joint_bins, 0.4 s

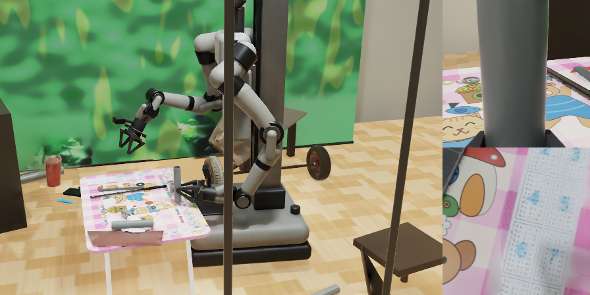R joints 14 19 -19 -130 5 73 -3, 474 -84 137, 52 23 -82, 41 -91 0, 89. L joints 45 24 -7 -78 2 -72 1, 268 177 60, 98 -13 17, -13 -99 0, 26. Torso joints 283. Base. Camera 330 1915 857, -12 -93 -34, -99 13 0

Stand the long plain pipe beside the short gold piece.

128 128 128 128 128 128 128 253 119 121 127 149 128 117 124 0 128 128 128 128
